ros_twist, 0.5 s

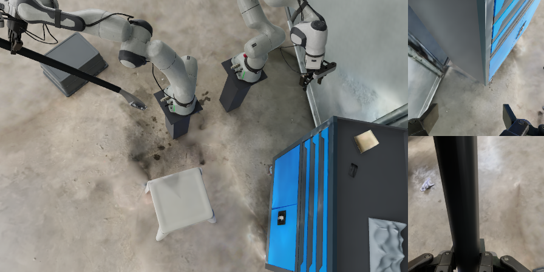R -428 -922 1031, 20 -60 -77, -97 -4 -23, 28. L 353 301 949, 48 2 -88, -3 -100 -4, 88. Camera 622 -669 2312, -21 23 -95, 49 86 10

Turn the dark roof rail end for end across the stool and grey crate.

right_twist: {linear: {x: -0.044, y: 0.030, z: -0.002}, angular: {x: 0.04, y: -0.24, z: -0.26}}
right_gripper: {position: 0.000}
left_twist: {linear: {x: 0.000, y: 0.000, z: 0.000}, angular: {x: 0.00, y: 0.00, z: 0.00}}
left_gripper: {position: 0.088}
